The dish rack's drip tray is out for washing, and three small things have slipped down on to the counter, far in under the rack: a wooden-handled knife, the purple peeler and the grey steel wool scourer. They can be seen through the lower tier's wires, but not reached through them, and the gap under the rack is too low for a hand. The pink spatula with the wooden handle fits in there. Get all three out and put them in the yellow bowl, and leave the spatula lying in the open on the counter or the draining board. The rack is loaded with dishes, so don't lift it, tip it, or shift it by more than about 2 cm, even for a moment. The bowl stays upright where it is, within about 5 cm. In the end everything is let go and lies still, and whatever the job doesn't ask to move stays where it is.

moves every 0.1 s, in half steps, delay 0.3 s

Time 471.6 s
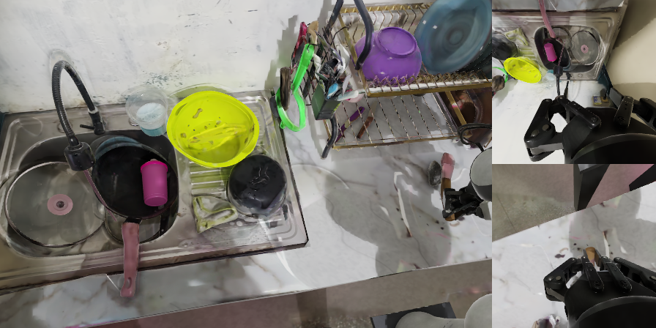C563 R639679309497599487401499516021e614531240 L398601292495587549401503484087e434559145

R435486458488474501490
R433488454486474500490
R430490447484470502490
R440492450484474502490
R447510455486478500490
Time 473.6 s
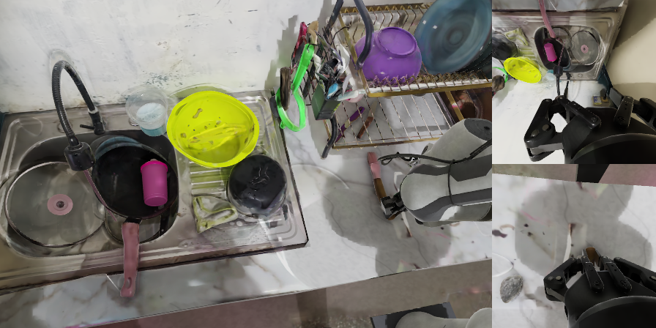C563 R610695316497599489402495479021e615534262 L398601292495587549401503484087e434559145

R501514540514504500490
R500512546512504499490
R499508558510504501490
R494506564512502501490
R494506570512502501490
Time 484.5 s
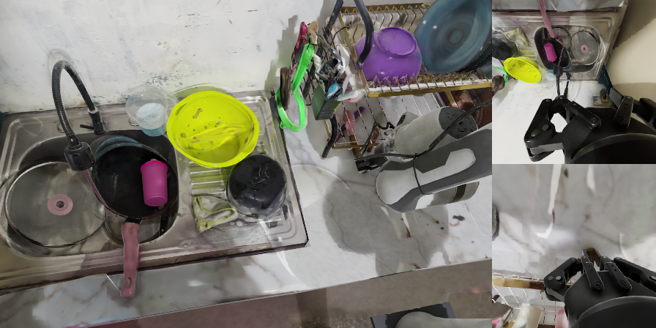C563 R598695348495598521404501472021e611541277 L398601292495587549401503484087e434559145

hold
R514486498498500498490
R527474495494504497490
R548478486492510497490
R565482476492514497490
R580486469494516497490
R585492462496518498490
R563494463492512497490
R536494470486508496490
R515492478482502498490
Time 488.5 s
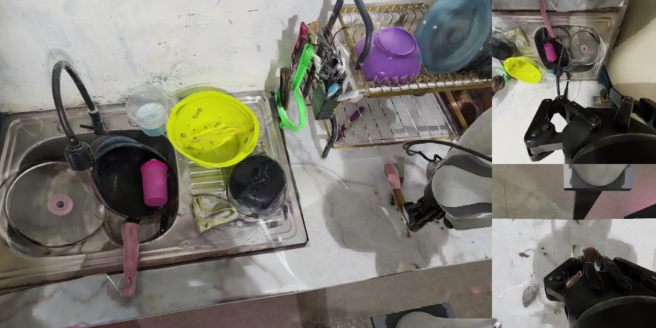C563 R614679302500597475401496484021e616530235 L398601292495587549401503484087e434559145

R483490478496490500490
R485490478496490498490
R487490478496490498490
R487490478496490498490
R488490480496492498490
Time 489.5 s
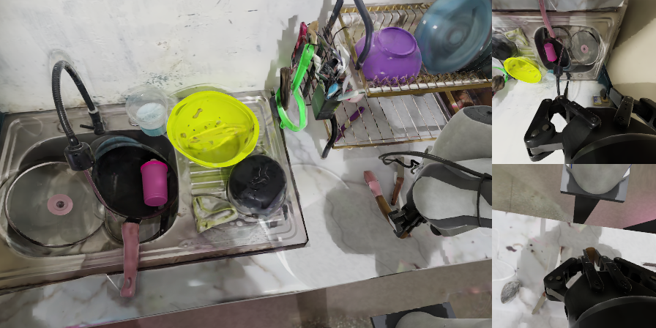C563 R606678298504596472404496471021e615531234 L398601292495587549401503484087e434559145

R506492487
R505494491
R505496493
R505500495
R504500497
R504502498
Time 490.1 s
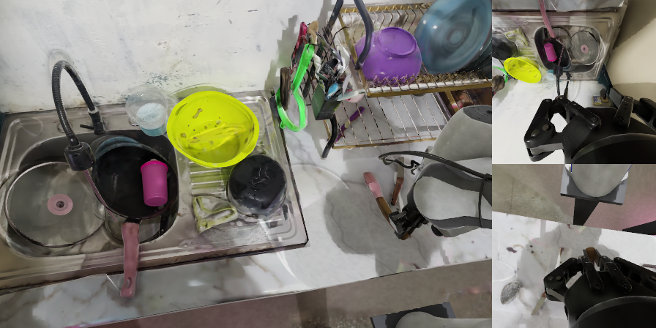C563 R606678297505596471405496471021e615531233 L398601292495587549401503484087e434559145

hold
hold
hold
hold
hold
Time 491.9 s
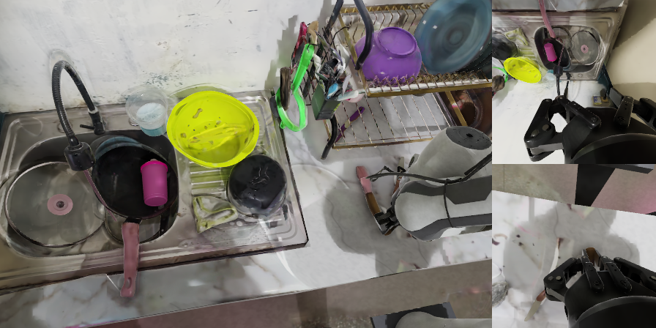C563 R605694305502598481404496471021e612532255 L398601292495587549401503484087e434559145

R493512558526500503490
R494516552528498503490
R494518550524498503490
R494518550520500502490
R493516556518500502490
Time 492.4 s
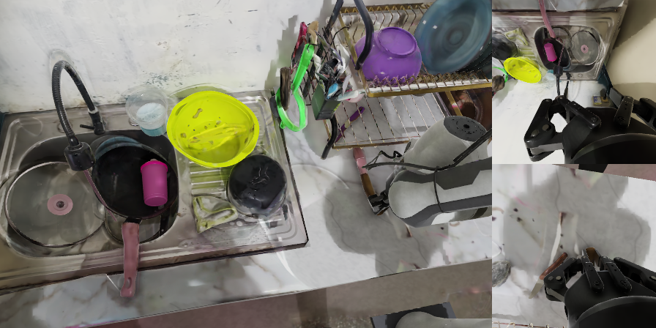C563 R603695318500600493404498471021e612534262 L398601292495587549401503484087e434559145

R492514566518502502490
R491512573518502502490
R490510579518502502490
R490512581518502502490
R488512581518502502490
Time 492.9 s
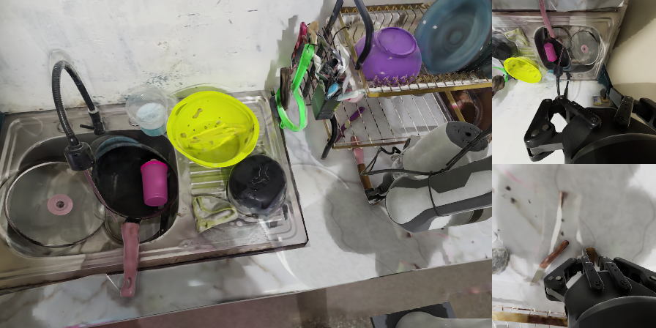C563 R601696326498600504405499470021e611536267 L398601292495587549401503484087e434559145

R488508579518500502490
R487506575518500502490
R488504567516500502490
R490504551512500501490
R492502545512500501490
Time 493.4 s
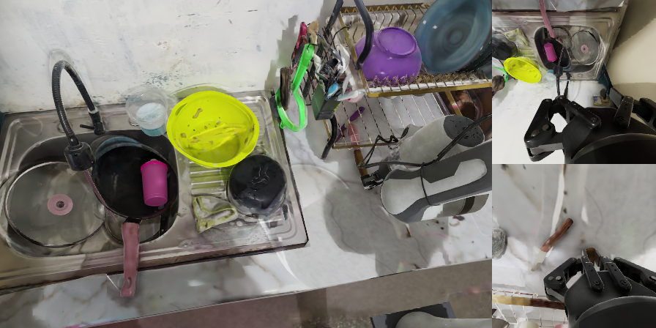C563 R600696337497599513405501470021e611538272 L398601292495587549401503484087e434559145

R493502543512500501490
R493502541512500501490
R493502541510500501490
R493500541510500501490
R493500541510500501490
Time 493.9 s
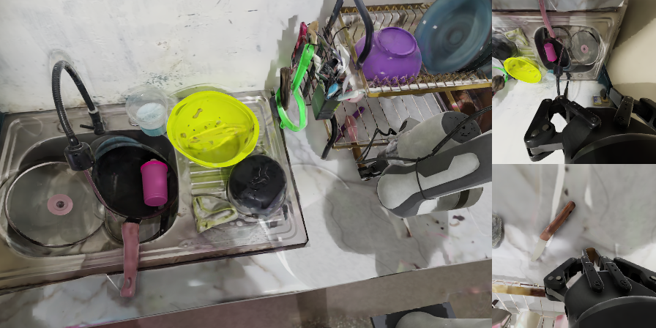C563 R599696343496598518404501470021e610539275 L398601292495587549401503484087e434559145

R493500539510500501490
R494502532510500501490
R495504526508500501490
R495504522506500501490
R495504522
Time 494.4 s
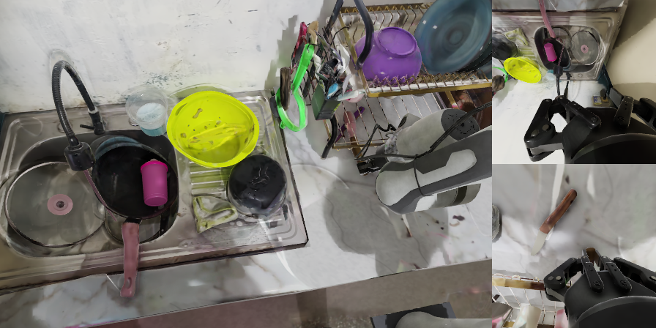C563 R599695347495598521404502470021e610540276 L398601292495587549401503484087e434559145

R496504520
R496504518
R497504512
R497504506
hold
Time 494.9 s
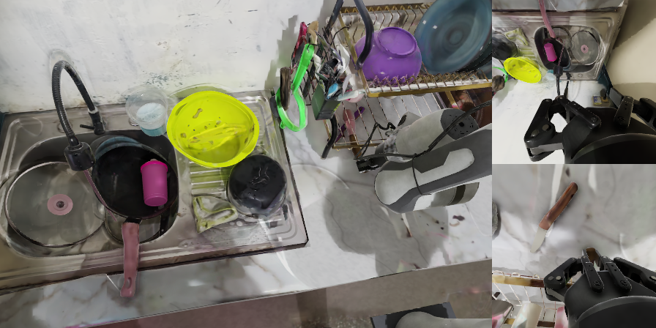C563 R598695349495597523404502470021e610541277 L398601292495587549401503484087e434559145

R498502496
R500500496
R500500496
R502498496
R502498496
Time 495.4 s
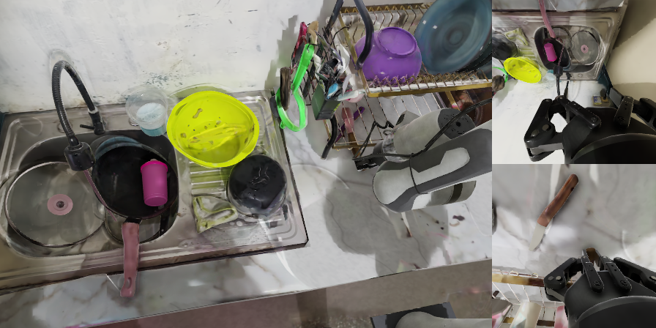C563 R598696350495597524404502470021e610541279 L398601292495587549401503484087e434559145

R500498496
R500498496
R500498496
R500498496
R500494498494500499490
R500488502490500497490
R500488500482500496490
R500488500478500495490
R500486500476500495490
R500484500476500495490
R501484494482500496490
R502484486488502499490
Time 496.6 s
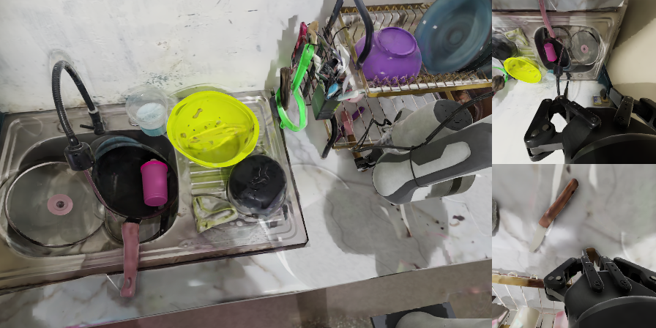C563 R598696350497599517405502470021e609541278 L398601292495587549401503484087e434559145

R510486465490502499490
R519484446490504499490
R521486424490504499490
R523488410490504499490
R518488401490504499490
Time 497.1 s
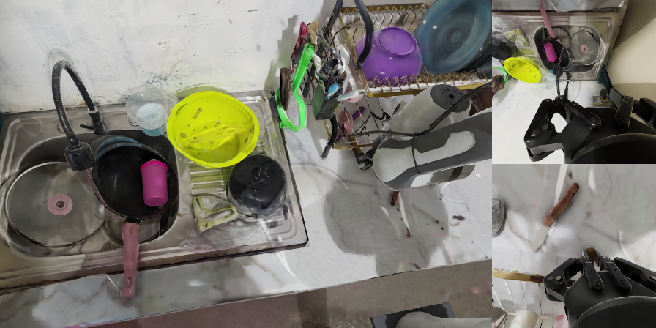C563 R599694349498600510404501470021e610540275 L398601292495587549401503484087e434559145

R516488399490502499490
R514488399488502499490
R512486401488500499490
R512484403486500498490
R512482403486500498490
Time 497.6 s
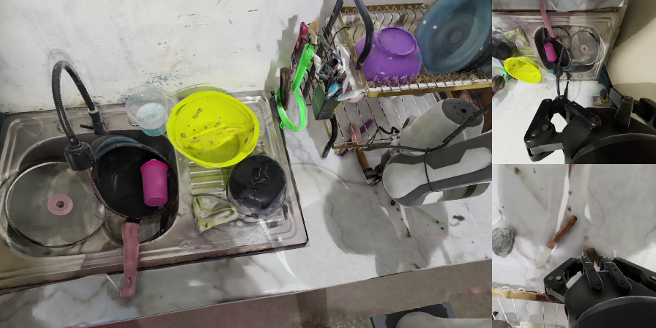C563 R602694336499600505404501472021e611537269 L398601292495587549401503484087e434559145

R508480404486498498490
R504480404486496498490
R500474403480494496490
R495468405474494495490
R496466403470492494490
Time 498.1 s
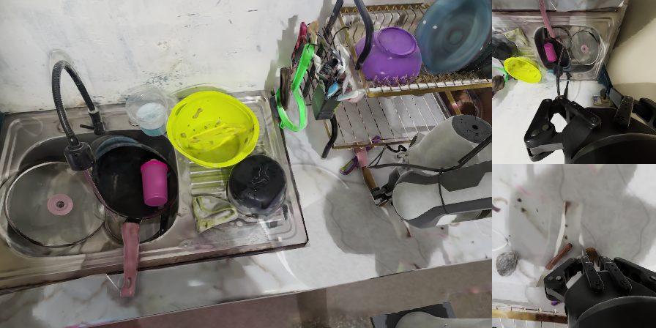C563 R604692321500600498404500472021e612533260 L398601292495587549401503484087e434559145

R496468401466492494490
R495474407468494494490
R496480415470494496490
R495482439480496498490
R493482459486496500490
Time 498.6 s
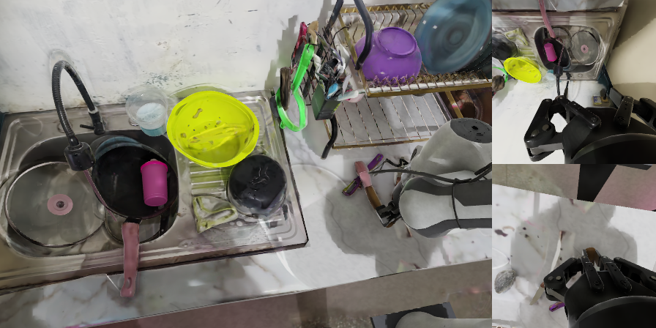C563 R604688306504598482405498469021e613531249 L398601292495587549401503484087e434559145

R490466479494498501490
R491448491498498504490
R492440487498500504490
R492436481496500503490
R518460482496510503490
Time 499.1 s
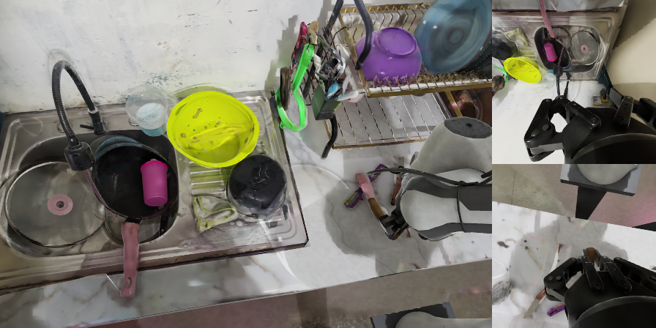C563 R605686299507596474406498467021e614531244 L398601292495587549401503484087e434559145

R546486487496520503490
R564506490496526503490
R581518496498532502490
R588522505502532500490
R581524510504530500490
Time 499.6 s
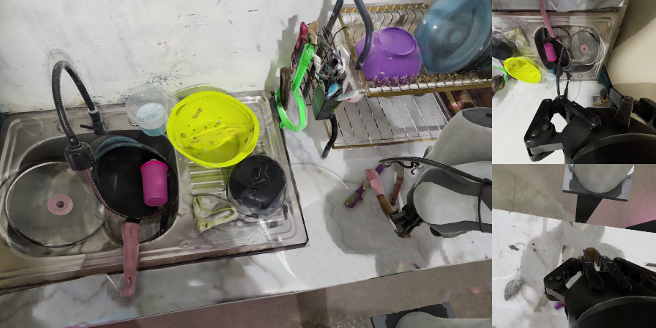C563 R608679298505596473404498472021e615531234 L398601292495587549401503484087e434559145

R583526514504530500490
R585528516504532498490
R578526518504530498490
R582524522504532498490
R587524527504532497490
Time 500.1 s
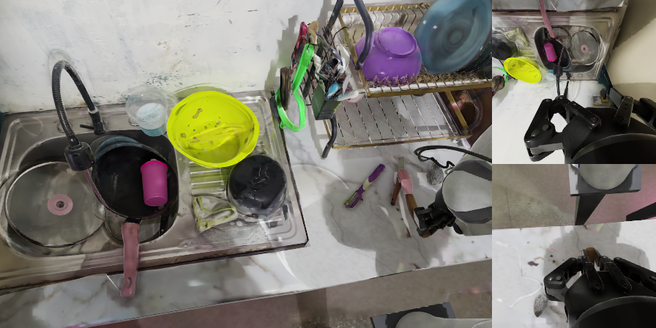C563 R623682299499597475400498493021e617531236 L398601292495587549401503484087e434559145

R581524528504530497490
R587524529504532497490
R589526531504532497490
R583524528504530497490
R576530525502528496490
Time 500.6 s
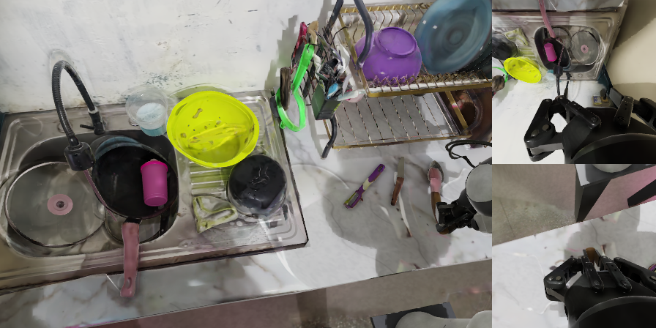C563 R638685302496598480401498513021e619531243 L398601292495587549401503484087e434559145

R562534522502524496490
R544532517500518498490
R530534518502512498490
R522534519504510498490
R516534520504508498490
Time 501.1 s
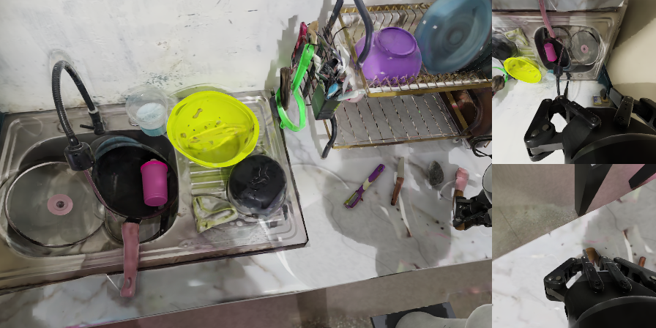C563 R651688306495599485405500530021e623532251 L398601292495587549401503484087e434559145

R512528516504506498490
R510526515504504498490
R510524517
R508524517504504498490
R506524519
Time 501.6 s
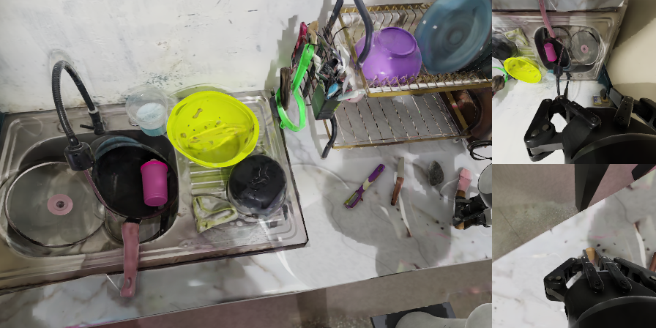C563 R655693308497599488406501534021e625534258 L398601292495587549401503484087e434559145

R504522517504504498490
R502516514
R501512512
R499510510
R499508510
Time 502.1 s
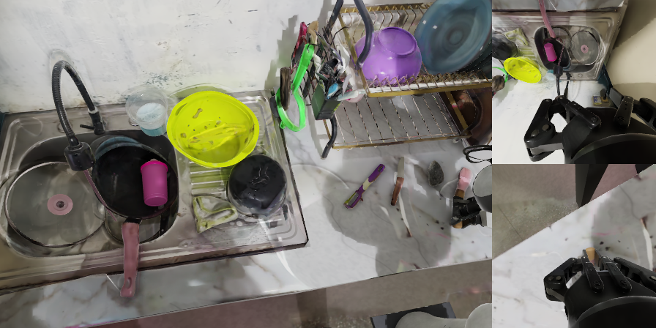C563 R656696309499599490406502534021e626535262 L398601292495587549401503484087e434559145

R499508510
R499506508
R499506506
R502504504
hold
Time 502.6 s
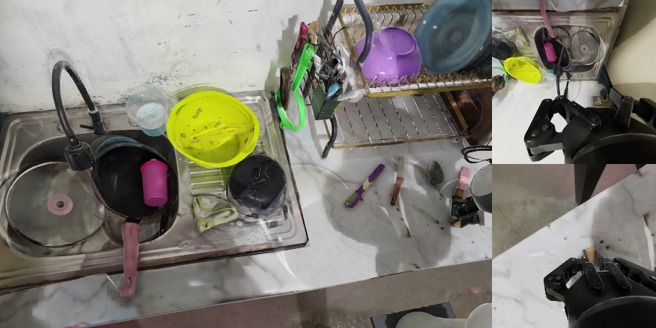C563 R656696310499600491407502536021e627535263 L398601292495587549401503484087e434559145

hold
hold
hold
hold
hold
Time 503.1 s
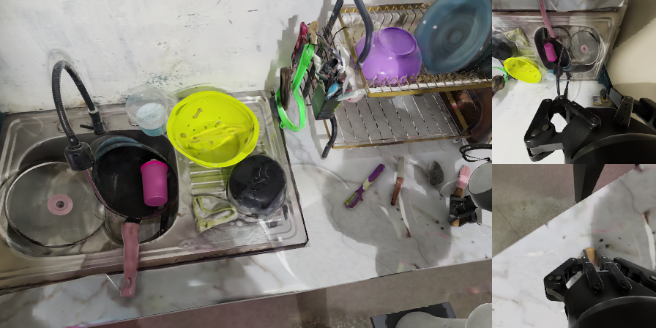C563 R656697311498600491407502536021e627536265 L398601292495587549401503484087e434559145

hold
hold
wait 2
R498498498500500502523
R498496498500500502523
R498496498500500500523
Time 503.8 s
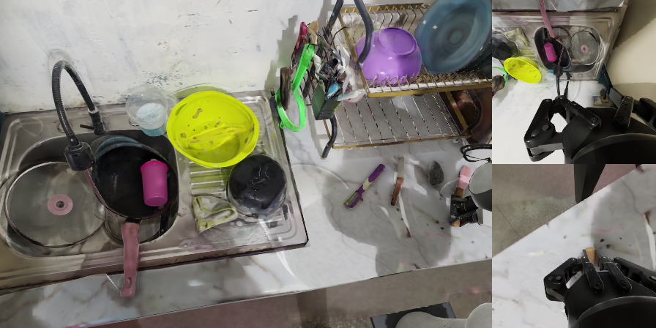C563 R656697311498600491407502536021e627536265 L398601292495587549401503484087e434559145

R498494498500500500515
R498494500500500500506
R498492500
R498464500
R498434500
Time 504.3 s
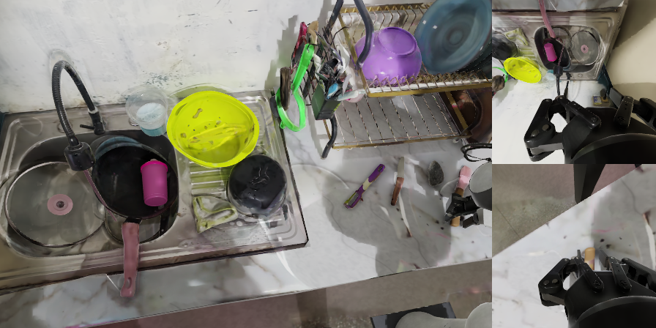C563 R656697311498600491407501536044e627536264 L398601292495587549401503484087e434559145

R498404502502500502500
R498382502
R495396526508502499505
R491420545513502495505
R482448578519502492511
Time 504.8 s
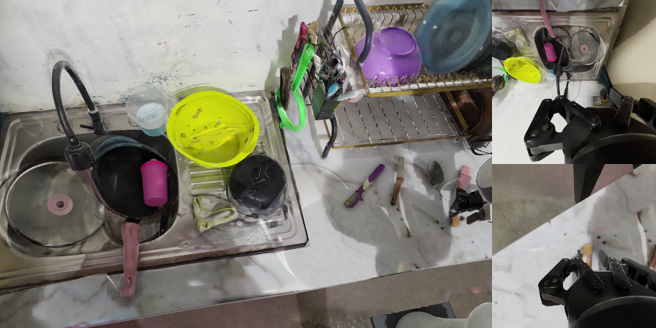C563 R656691312497600491406500535044e625534258 L398601292495587549401503484087e434559145

R475468604523502491508
R472480613523504491510
R472488611523504493505
R481496588517506494505
R488502569513506495500
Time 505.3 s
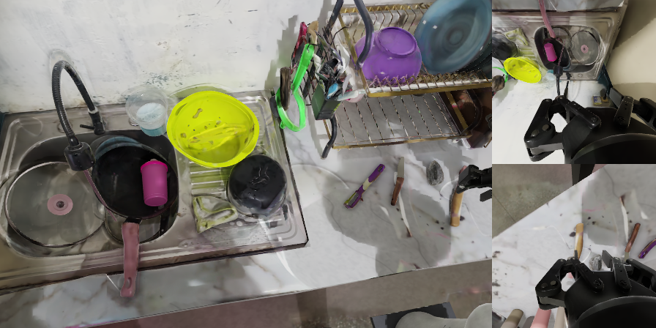C563 R655677325501600504406499533057e621531247 L398601292495587549401503484087e434559145

R493506543506506497500
R495508526504506498500
R494508515
R495506511
R493506509
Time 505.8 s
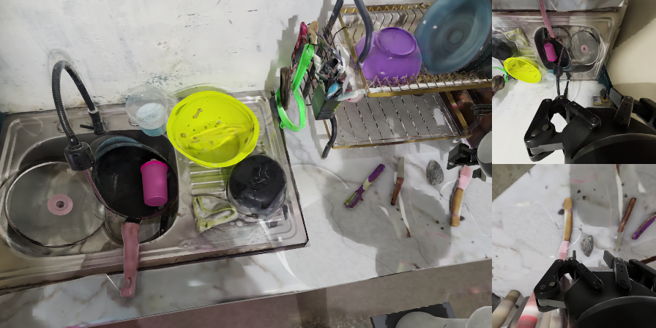C563 R652675338504599514406499533063e621532251 L398601292495587549401503484087e434559145

R493506509
R495506507
R497504506
hold
hold
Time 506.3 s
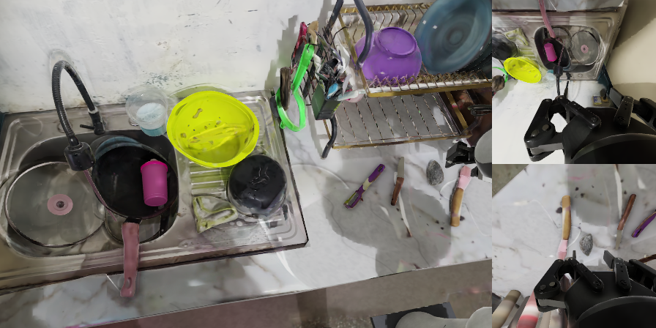C563 R652675340505599515406499535063e621532253 L398601292495587549401503484087e434559145

R504500498
R504498497
R502498496
hold
hold
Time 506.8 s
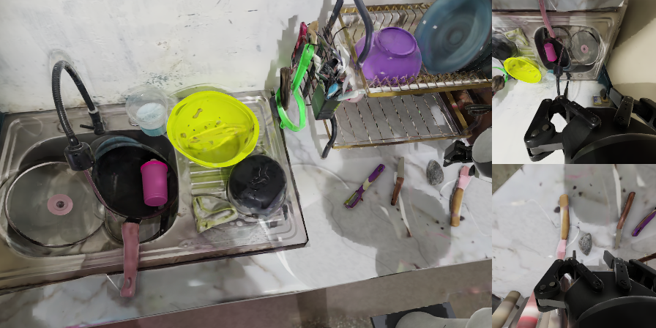C563 R651676340505599515407499536063e621532254 L398601292495587549401503484087e434559145

hold
hold
R499526510492496501500
R499552522482492502500
R500576532475490503500
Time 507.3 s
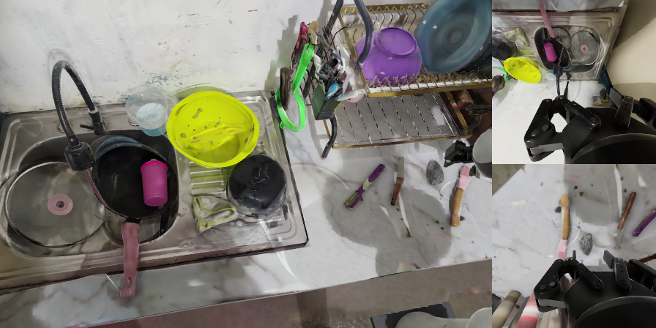C563 R652676340505599515407499535063e621533255 L398601292495587549401503484087e434559145

R504584537473488503500
R504576533475488503500
R503568527481490504500
R502556518485492504500
R499546512489494505500
R497534508491494505500
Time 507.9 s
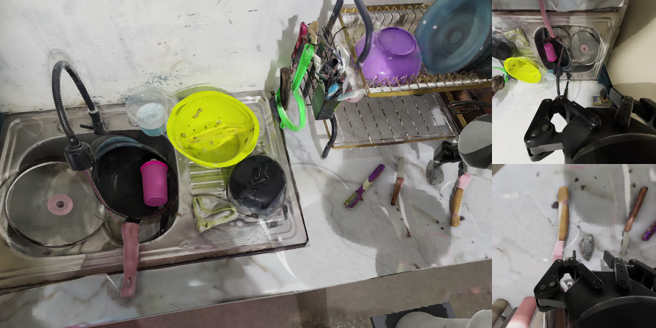C563 R652686344504600505405503532063e623537268 L398601292495587549401503484087e434559145

R495528505493496505500
R496522503495496505500
R496522503497498506500
R496522503499498506500
R496522503499498506500
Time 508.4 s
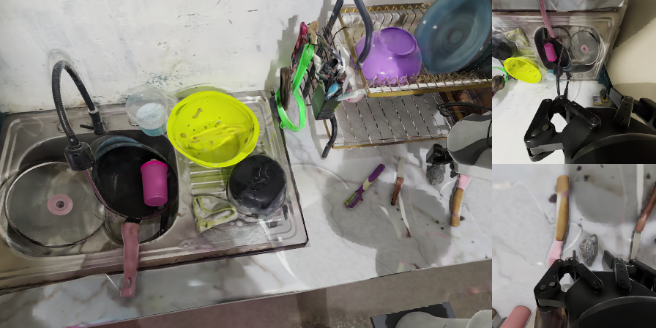C563 R652694346504600500405504530063e625541277 L398601292495587549401503484087e434559145

R495520505
R497514506
R497510508
R499506506
R497504506
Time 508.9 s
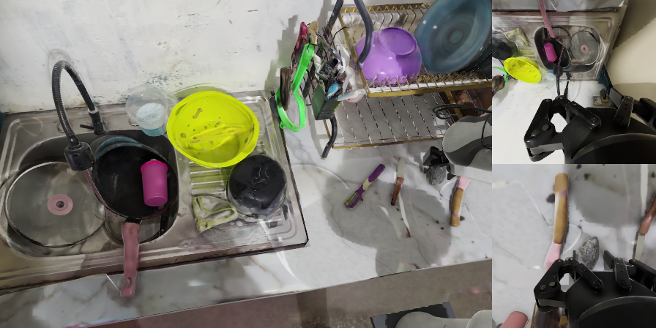C563 R652697346504600499405504529063e625543280 L398601292495587549401503484087e434559145

R497504506
R497502506
R500502504
hold
hold
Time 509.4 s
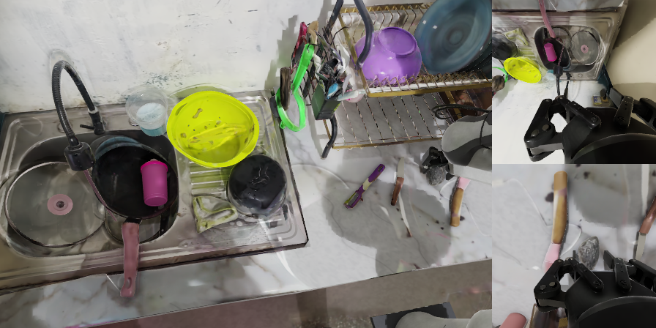C563 R652698346503600499404503529063e625543280 L398601292495587549401503484087e434559145

hold
hold
hold
R500500500500500500460
R500500500500500500460
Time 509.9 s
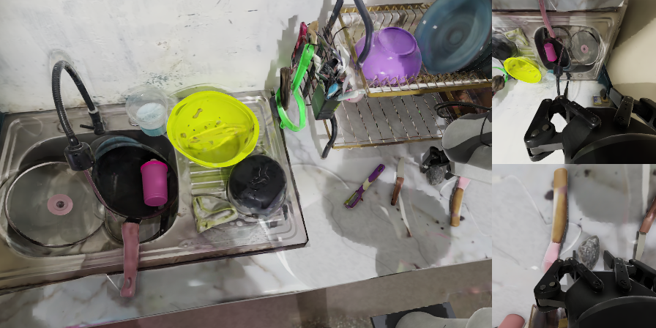C563 R652698346502600499404502529063e626543281 L398601292495587549401503484087e434559145

R500500500500500500460
R500500500500500500460
R500500500500500500460
R500500500500500500463
R500500500500500500463
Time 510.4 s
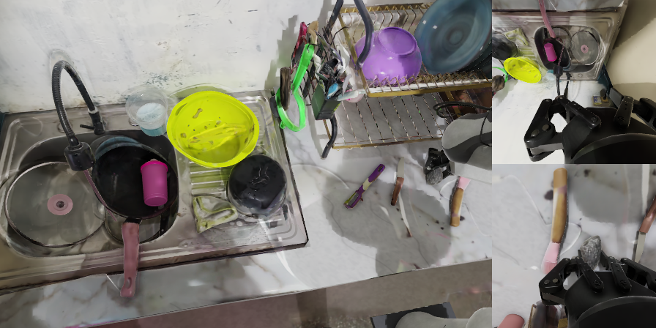C563 R652698346501600499404502529040e626543281 L398601292495587549401503484087e434559145

R500500500500500500463
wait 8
R500464500
R500426498
R501396474
R503374446500500502490
R481380425500498504490
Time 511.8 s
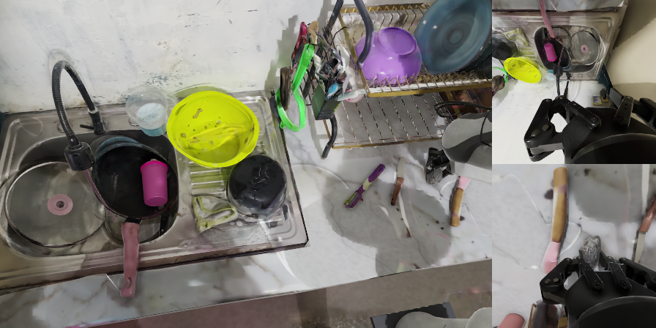C563 R652697347502600500404502529037e626543279 L398601292495587549401503484087e434559145

R458394410
R404418414499498506490
R363438421499498508490
R325450429497500508490
R307456432495502505490
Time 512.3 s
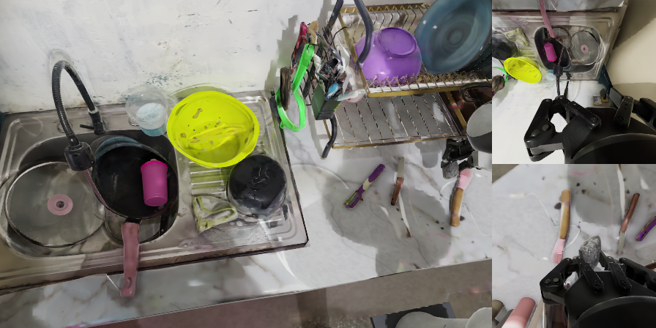C563 R651680343500600501404499529037e622535264 L398601292495587549401503484087e434559145

R305460434496504503490
R308464435496506502490
R315470433496506500490
R321474434494506499490
R324476436494506497490
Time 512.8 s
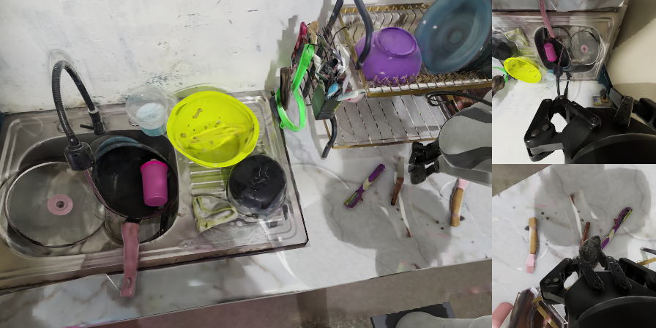C563 R618673335495600501403495526037e615531248 L398601292495587549401503484087e434559145

R326476441494508497490
R326474453495502495490
R327470467495498495490
R325470495495486495490
R323476515495478495490
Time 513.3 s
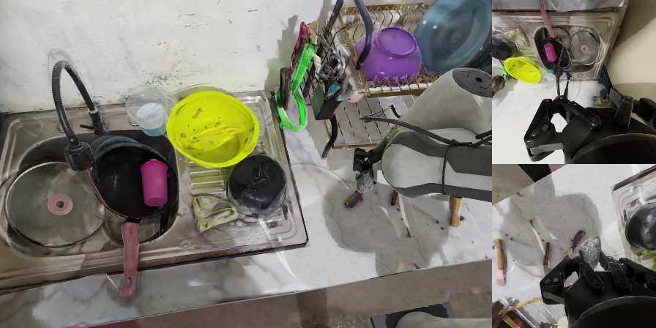C563 R582669327495600500403495525037e609531240 L398601292495587549401503484087e434559145

R326488539495470495490
R328498556493464493490
R334506575493460493490
R334512589493458493490
R342518608495458491490
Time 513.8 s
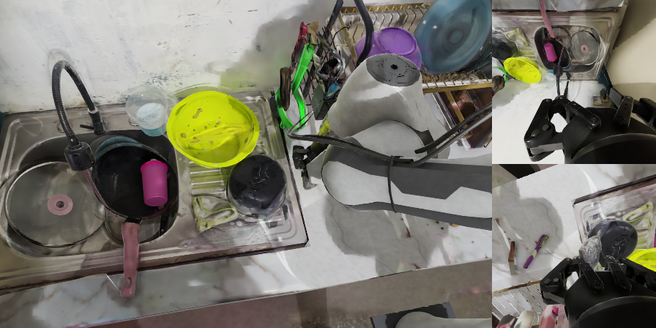C563 R547663328495600502401495509037e604532245 L398601292495587549401503484087e434559145

R347522618495460491490
R355524630497460490490
R360526638497458490490
R377526632499462490490
R390524626501464490490
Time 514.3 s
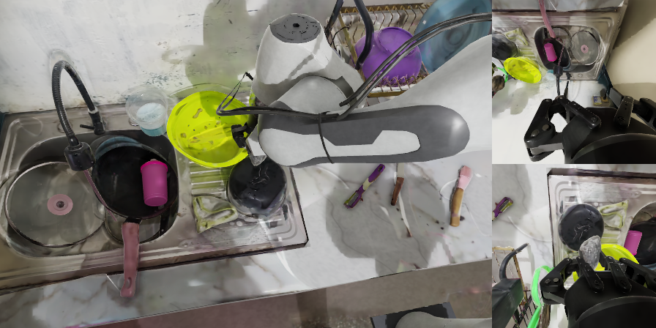C563 R516662343495600500402495480037e596541271 L398601292495587549401503484087e434559145

R420540599501472490490
R443552576501480488490
R470588551501488488490
R486618533503494490490
R497630522503496490490
